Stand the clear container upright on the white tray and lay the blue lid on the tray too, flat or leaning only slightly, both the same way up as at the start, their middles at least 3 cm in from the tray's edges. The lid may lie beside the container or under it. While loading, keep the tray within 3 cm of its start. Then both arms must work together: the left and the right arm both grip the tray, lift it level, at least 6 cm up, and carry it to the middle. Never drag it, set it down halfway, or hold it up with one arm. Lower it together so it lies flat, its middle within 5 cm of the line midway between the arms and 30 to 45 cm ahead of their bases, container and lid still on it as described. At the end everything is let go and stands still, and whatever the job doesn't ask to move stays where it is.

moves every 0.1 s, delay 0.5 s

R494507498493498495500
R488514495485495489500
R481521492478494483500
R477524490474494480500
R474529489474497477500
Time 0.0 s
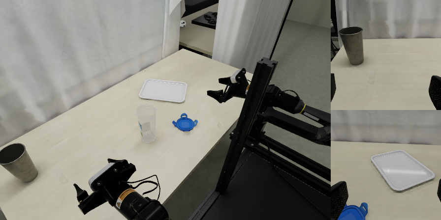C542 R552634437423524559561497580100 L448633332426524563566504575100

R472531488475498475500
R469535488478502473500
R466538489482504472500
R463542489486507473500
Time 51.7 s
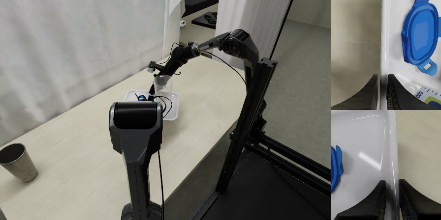C542 R482657454441580491510519598014 L482656409498574567508433574007

R498536482 L495533481
R500541491 L497537490499499498493
R502542497 L499537496
R504533499 L500529499
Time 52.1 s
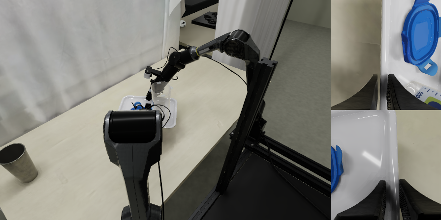C542 R478658443441580490507518598014 L480658397496574567507433574007

R504529500 L501525499
R503525500 L500522499
R503524500 L500521499
R503520500 L501517499
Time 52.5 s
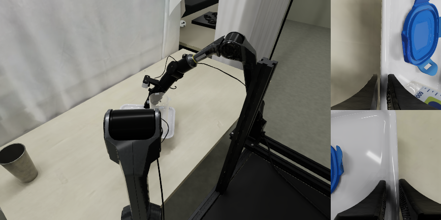C542 R477667439441580489507518598014 L479667393496574567507433574007

R503519499 L501515499
R504518499 L501514499
R504517499 L501513499
R504517500 L501513499
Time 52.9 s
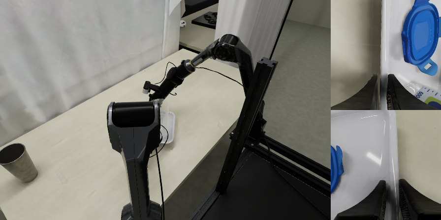C542 R477673439441580490508518598014 L479673393497574567507433574007

R503517499 L501514499
R504516499 L501513499
R504514499 L501510498
R504511499 L501508498
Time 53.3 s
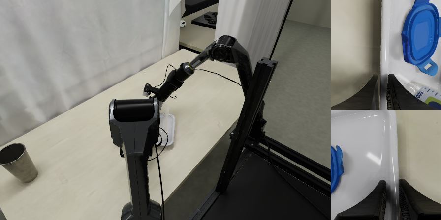C542 R477677439441580490508519598014 L478676393497574567507433574007

R504510499 L501506498
R504510499 L501506498
R504510499 L501506498
R504509499 L501506498
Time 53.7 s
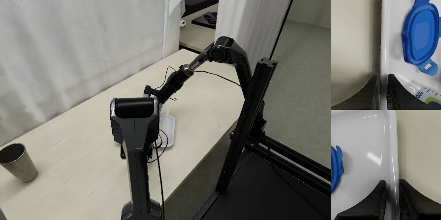C542 R477679439441580490508518598014 L478679393497574567507433574007

R504507499 L501504499
R504506500 L501502499
R503504500
R502503501
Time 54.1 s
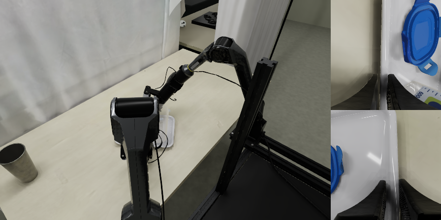C542 R477679439441580490508518598014 L478679393497574567507433574007

R502503501
R501502501
R501502501
R501502500
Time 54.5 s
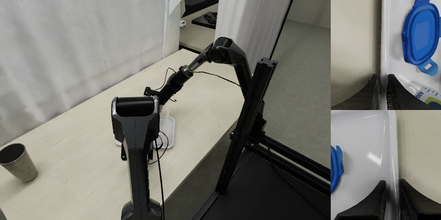C542 R477680438441580489507518598014 L479680392497574567506433574007

R501502500
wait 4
R501501500500499500514 L499500500500500500514
R501500500500499500512 L499499500500500500512
R502498500500500500510 L500497499501501500509
R500493500 L502498497
R501487501498502501505 L503493495499502500505
R501482502498502501505 L504488493499503500505
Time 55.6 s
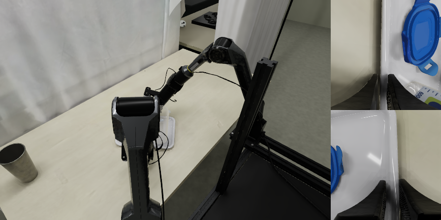C542 R477681438442581490507518598016 L479680392497574567506433574010

R503474503498502503508 L504484492501503500509
R505469504497502504506 L505480494503503500507
R513458513496502503514 L505473486503503500514
R518450521496502502511 L505466477501503499511
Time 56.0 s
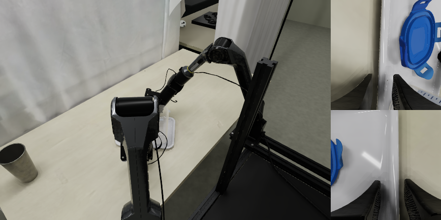C542 R479682438443582490505516599027 L478680392495574567503433574021

R519454523497502500510 L505465469499504500512
R516461521498502499506 L505467466499504502507
R508474512 L504477474499504503507
R502483505 L503485484500504503500
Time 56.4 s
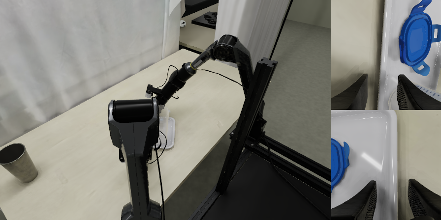C542 R481674440442581490504516599040 L477675389496574567501433574035

R499488502 L502489491500503503500
R497489501498502502500 L503490494501504503500
R497489502498502502500 L503490494501504503500
R497489502498502502500 L503492496501504502500
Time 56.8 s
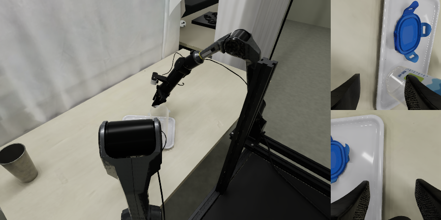C542 R487663447443581490505516599050 L478664378497574567500433575047

R497491502 L503494499501504502500
R498495501 L502496501501503502500
R499498500 L502496501502503503500
L502496501502503503500
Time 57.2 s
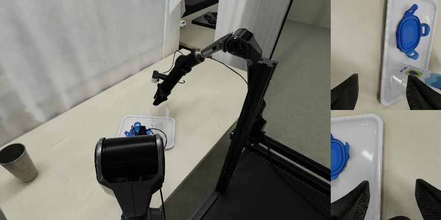C542 R487662446443582489505517599050 L478662375496575566501434575049

L502496501502504503500
L503496502502503502500
L503496502
L502497502
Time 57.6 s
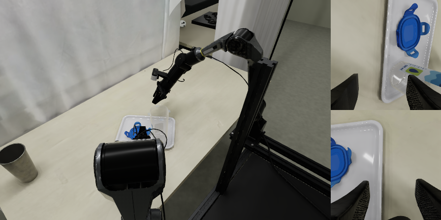C542 R487660447442581489506518598050 L478662375496575566502434575049

L501498502
hold
hold
hold
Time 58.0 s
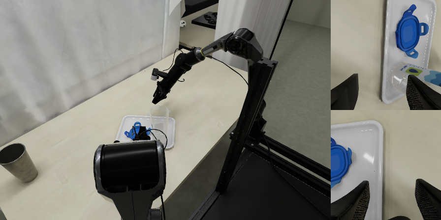C542 R487660447442581489506518598050 L478661374496574567505434575049

hold
hold
hold
hold
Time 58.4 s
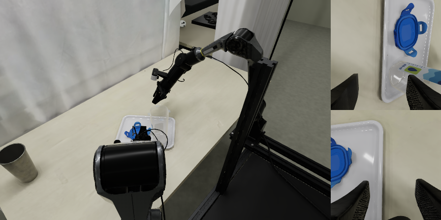C542 R487660447442581489506518598050 L478661375496574567505433574049

hold
hold
hold
hold
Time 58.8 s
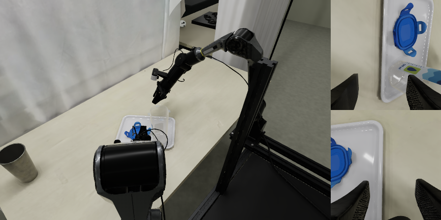C542 R487660447442581489506518598050 L478661375496574567505433574049

hold
hold
hold
hold
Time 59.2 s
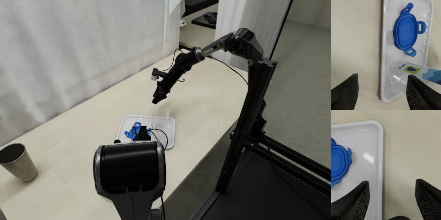C542 R487660447442581489506518598050 L478661375496574567505433574049

done
